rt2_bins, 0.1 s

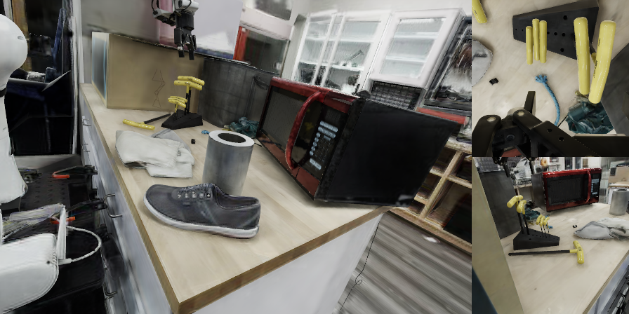R 601 324 285, 10 -19 -98, 80 61 -3, 87. Camera 139 -658 297, 61 71 -36, 79 -58 19

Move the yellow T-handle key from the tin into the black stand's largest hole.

0 128 128 128 128 128 128 1
